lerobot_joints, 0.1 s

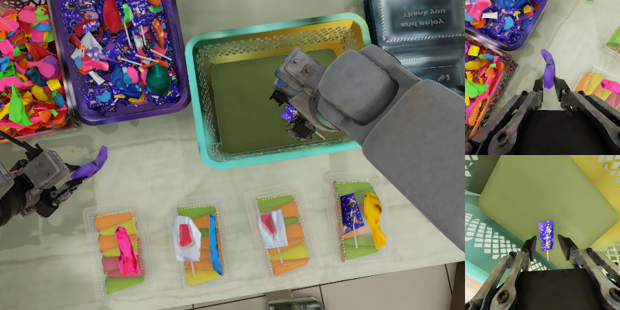R joints 38 82 -129 59 120 -36 -21, 607 -156 17, 7 6 -100, 67 -75 0, 46. L joints -36 -45 106 -73 -70 19 35, 578 245 61, 19 -36 -92, -88 -48 1, 20. Camera 506 -12 783, 7 -1 -100, -19 -98 0
{"right_j1.pos": 37.5, "right_j2.pos": 82.5, "right_j3.pos": -129.3, "right_j4.pos": 58.6, "right_j5.pos": 119.5, "right_j6.pos": -35.8, "right_j7.pos": -20.8, "right_grip.pos": 45, "left_j1.pos": -36.2, "left_j2.pos": -44.9, "left_j3.pos": 105.7, "left_j4.pos": -73.1, "left_j5.pos": -70.5, "left_j6.pos": 19.0, "left_j7.pos": 35.0, "left_grip.pos": 20}

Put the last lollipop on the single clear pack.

{"right_j1.pos": 37.5, "right_j2.pos": 82.5, "right_j3.pos": -129.3, "right_j4.pos": 58.6, "right_j5.pos": 119.5, "right_j6.pos": -35.8, "right_j7.pos": -20.8, "right_grip.pos": 45, "left_j1.pos": -36.3, "left_j2.pos": -44.7, "left_j3.pos": 105.5, "left_j4.pos": -73.5, "left_j5.pos": -70.7, "left_j6.pos": 19.2, "left_j7.pos": 34.7, "left_grip.pos": 0}
